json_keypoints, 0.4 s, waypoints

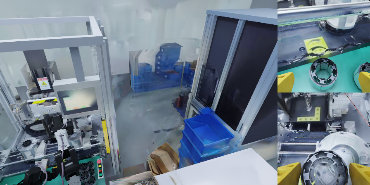R 507 -121 249, 72 5 -69, 2 -100 -5, 59. L 333 -15 106, 85 -35 -41, -34 -94 8, 78. Camera -448 -399 1104, 81 -24 -53, -29 -96 0
{"right": {"points": [421.1, -127.3, 332.4, 506.6, -81.9, 251.2, 508.3, -160.9, 247.3]}, "left": {"points": [231.2, 26.2, 154.9, 315.9, -61.2, 110.2, 349.6, 30.8, 102.2]}}

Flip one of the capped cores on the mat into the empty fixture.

{"right": {"points": [436.1, -148.7, 331.4, 520.3, -128.7, 246.0, 520.4, -167.8, 245.9]}, "left": {"points": [237.1, 20.9, 137.1, 322.4, -62.3, 86.2, 355.6, 29.6, 85.3]}}
